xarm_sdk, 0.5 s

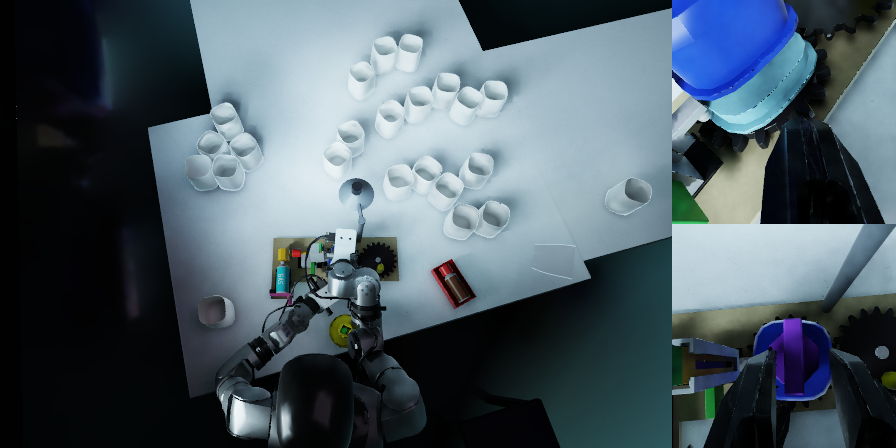R 360 -41 130, 61 -4 -79, -9 -100 -2, 28. L 307 -20 19, 67 -60 -44, -74 -60 -30, 0. Camera 77 -22 1150, 33 0 -94, -1 -100 0
right.set_servo_cartesian([359.7, -40.8, 130.1, -178.8, -38.0, -5.9])
right.set_gripper_position(298)
left.set_servo_cartesian([306.5, -20.5, 19.2, -145.4, -57.8, -81.3])
left.set_gripper_position(0)

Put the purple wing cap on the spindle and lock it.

right.set_servo_cartesian([359.8, -36.6, 133.0, -179.4, -38.6, -4.1])
right.set_gripper_position(322)
